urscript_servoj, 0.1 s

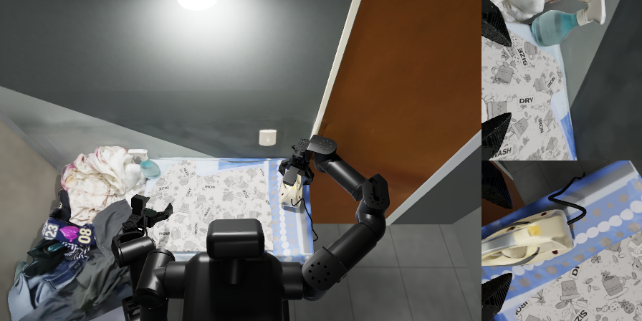R joints -89 -52 94 -86 6 -27 81, 480 -252 115, -2 0 -100, 47 88 -1, 94. L joints 20 12 31 -154 -6 72 -50, 383 338 130, 80 -21 -56, -26 -97 -1, 95. Camera -139 -36 1332, 51 2 -86, 1 -100 -2
servoj([-1.5574, -0.9047, 1.6329, -1.5076, 0.1063, -0.4763, 1.4128]) # right
rq_move(2) # right
servoj([0.3529, 0.2056, 0.5404, -2.6813, -0.1012, 1.2489, -0.8650]) # left
rq_move(0) # left

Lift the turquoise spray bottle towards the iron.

servoj([-1.6378, -0.8796, 1.6084, -1.4211, 0.0373, -0.7017, 1.4957]) # right
rq_move(1) # right
